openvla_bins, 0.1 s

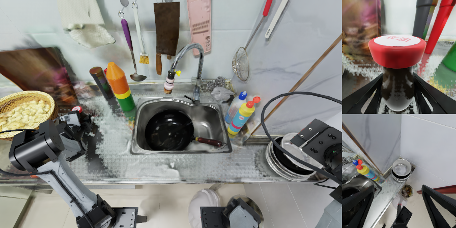R 368 79 322, 61 -1 79, 62 63 -47, 97. L -488 19 788, -16 -66 73, 99 -15 8, 57. Camera 695, -2 -60 -80

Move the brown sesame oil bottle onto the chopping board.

128 128 128 128 128 128 254 128 128 128 128 128 128 98
